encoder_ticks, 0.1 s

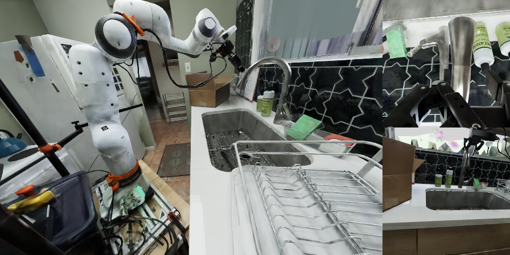R joints -4 8 -7 -89 -27 123 52, 693 -204 583, 36 -47 -81, 79 61 0, 50. Camera -50 -553 627, 59 68 -43, 70 -70 -13
2004,2137,1974,1039,1735,3449,2640,50

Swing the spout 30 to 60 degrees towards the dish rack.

2003,2138,1973,1039,1737,3452,2638,50
